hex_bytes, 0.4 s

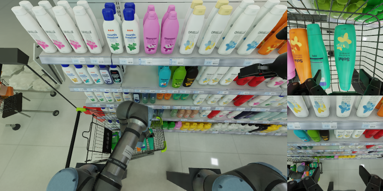R 386 344 288, 4 88 47, 100 -2 -4, 88. L 20 1327 279, 15 99 -7, 99 -14 7, 87. Camera 755, -2 85 52, 100 2 0

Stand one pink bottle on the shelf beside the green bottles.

8008008008008008000009ED1F78027C39EA36F008
